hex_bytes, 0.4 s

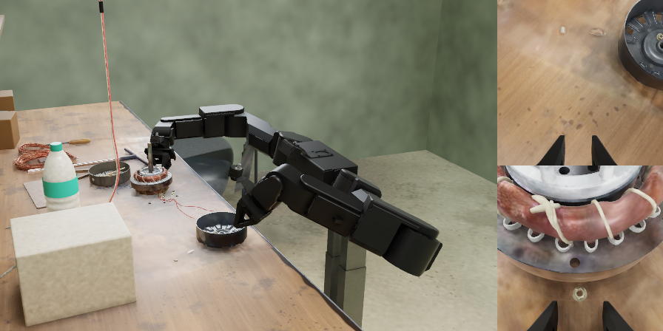R -317 727 1894, -6 66 -75, -100 0 8, 29. L -20 608 1271, -55 77 32, 51 1 86, 18. Base. Camera 750, 0 34 94, 100 0 0

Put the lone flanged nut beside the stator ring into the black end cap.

8017F48128058027FAB2A800800800800800800D15800800800
